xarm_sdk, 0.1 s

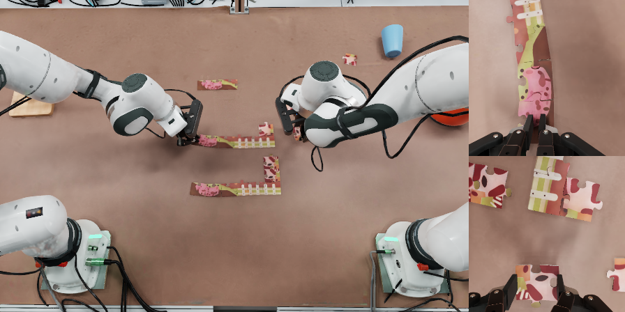R 379 -207 49, 0 0 -100, 97 24 0, 51. L 369 166 16, -5 -36 -93, -98 18 -1, 12. Camera -87 6 1038, 35 2 -94, 1 -100 -2
right.set_servo_cartesian([379.4, -206.6, 49.0, 179.8, 0.3, 104.0])
right.set_gripper_position(491)
left.set_servo_cartesian([368.5, 165.8, 15.9, -179.2, -21.3, -100.7])
left.set_gripper_position(114)

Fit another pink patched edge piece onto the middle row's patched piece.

right.set_servo_cartesian([413.4, -164.8, 37.0, 180.3, 0.1, 132.0])
right.set_gripper_position(380)
left.set_servo_cartesian([364.8, 168.8, 12.9, -179.8, -21.2, -100.3])
left.set_gripper_position(115)
